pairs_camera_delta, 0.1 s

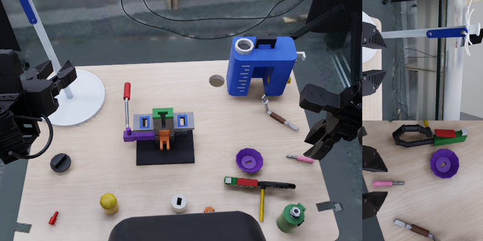R 333 70 934, -20 49 85, 25 -81 53, 35. L -276 -120 819, 5 -53 85, 100 -2 -7, 38. Camera 906, 0 -54 -84

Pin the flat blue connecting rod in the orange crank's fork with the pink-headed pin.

R: position x=+23 y=+5 z=-3 rotation rx=-0.5 ry=+4.0 rz=-1.3 grip=+1 | L: position x=-10 y=-32 z=-26 rotation rx=+0.2 ry=-2.2 rz=-3.6 grip=+1
